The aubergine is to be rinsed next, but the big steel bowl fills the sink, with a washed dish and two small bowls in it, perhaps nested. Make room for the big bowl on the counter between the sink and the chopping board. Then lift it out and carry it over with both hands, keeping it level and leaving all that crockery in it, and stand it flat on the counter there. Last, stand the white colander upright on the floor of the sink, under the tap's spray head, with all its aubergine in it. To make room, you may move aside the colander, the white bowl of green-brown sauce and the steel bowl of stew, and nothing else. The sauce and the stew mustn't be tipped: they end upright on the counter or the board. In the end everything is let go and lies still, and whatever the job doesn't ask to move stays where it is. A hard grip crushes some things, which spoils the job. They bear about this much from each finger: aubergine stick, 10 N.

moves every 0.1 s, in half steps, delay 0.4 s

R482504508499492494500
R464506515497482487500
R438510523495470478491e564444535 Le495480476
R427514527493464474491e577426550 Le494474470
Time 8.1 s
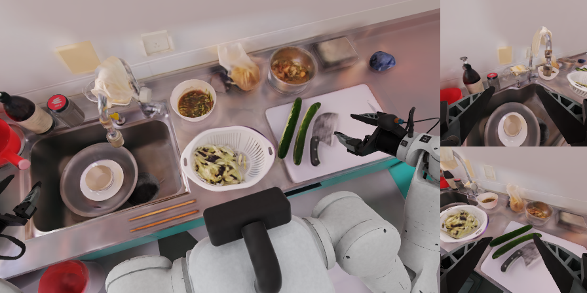C568 R592672337448557563576497565082e611676232 L371671297522527594597501476083e423677202

R414524526492458470488 L500508498
R410524529493456468492
R405524532495456468489
R402526534497458469493e544396626 Le493474474
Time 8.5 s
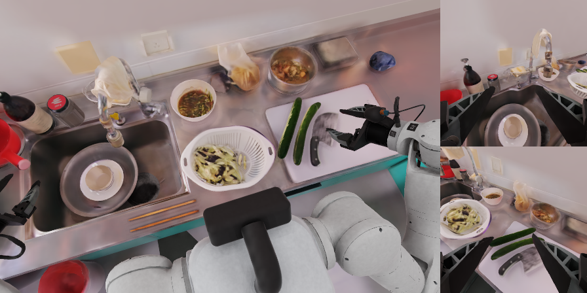C568 R581674342446566553562489577074e620669240 L371671297522527594597501476083e423676200

R401530532497460469490e527382631 Le492470470
R404536528497460467493 L500508498
R406536527501462469491
R410536525502466472494
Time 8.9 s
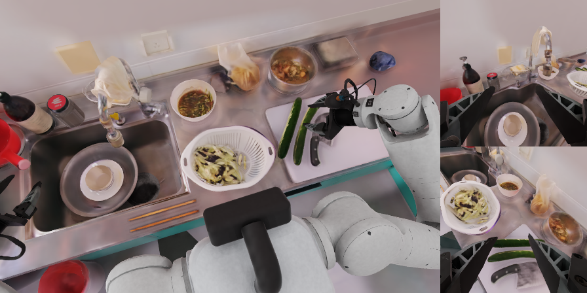C568 R562678349449579535533481592061e630651261 L371670297522526594597502476083e422674198

R409540525502468472493 Le496478481
R404544526502468472500 Le494476480
R394548528504468472500 L502504498
R384550532506468473500
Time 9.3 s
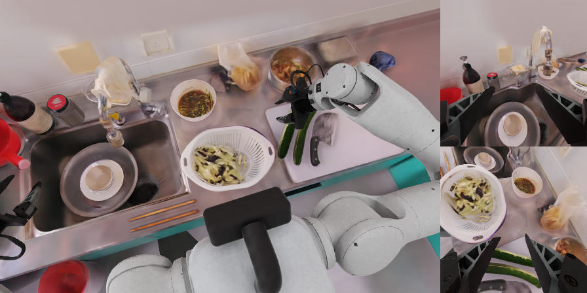C568 R541684355459588523503476597049e626626288 L371672297523528593597501476083e422671196

R381552529506470475500
R379552531505472477500
R383550528507474479500 Le495482487
R390546527507478479500 Le495480487
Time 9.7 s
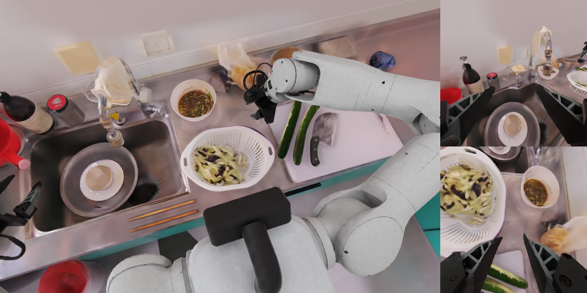C568 R520693361473594518476475594045e604608311 L371672297523528593597501476083e421669194

R414538520505484485500 L500504498
R431530518504488491500
R467516509501494494500
R489504504
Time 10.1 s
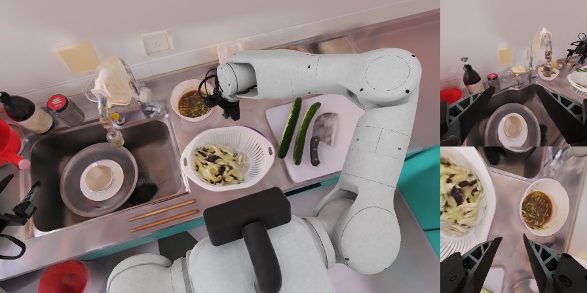C568 R497703366485597518455477586045e576606324 L371671297522527593597501476083e421668193

hold
hold
hold
hold
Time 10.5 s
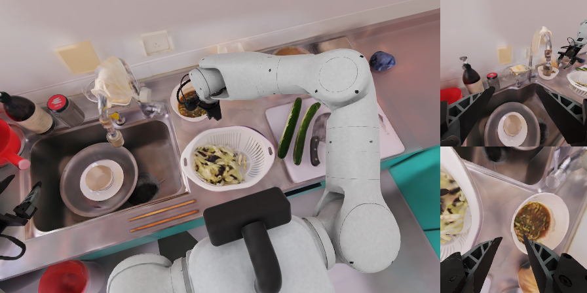C568 R488707368488597519449478583045e562608327 L371671297523527593597501476083e421667192

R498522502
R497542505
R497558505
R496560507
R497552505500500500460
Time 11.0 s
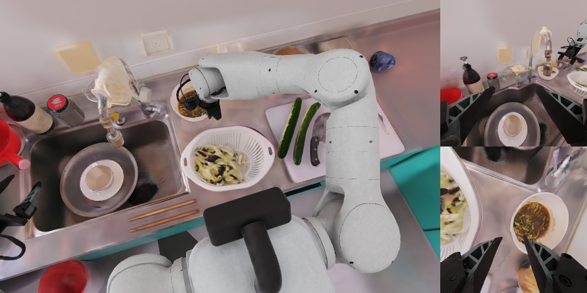C568 R488707369488597520449477583045e561610327 L371671297523527594597501476083e421667192

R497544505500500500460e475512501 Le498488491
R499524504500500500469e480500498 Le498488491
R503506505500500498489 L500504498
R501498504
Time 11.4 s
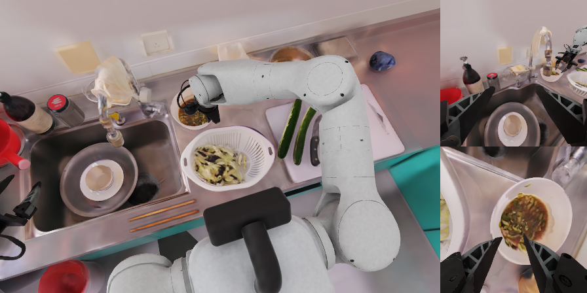C568 R487718370488597519449477583031e558615328 L371671297523527594597501476083e421666192

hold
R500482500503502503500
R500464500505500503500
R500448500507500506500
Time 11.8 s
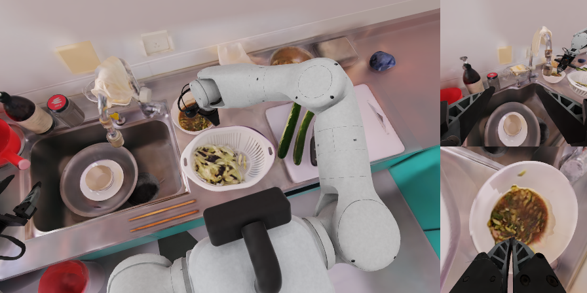C568 R486721371488597519449478583000e556615328 L371671297523527593597501476083e420665191

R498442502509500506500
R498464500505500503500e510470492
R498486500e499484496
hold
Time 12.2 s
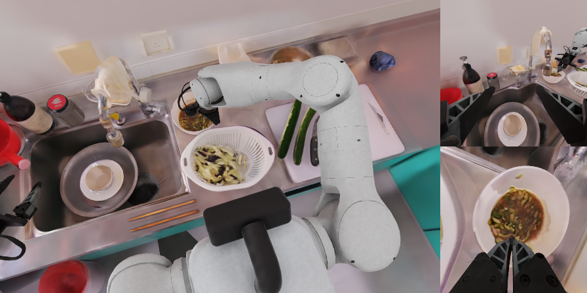C568 R487716371486597522449474582000e558612328 L371672297523527593597501476083e420665191

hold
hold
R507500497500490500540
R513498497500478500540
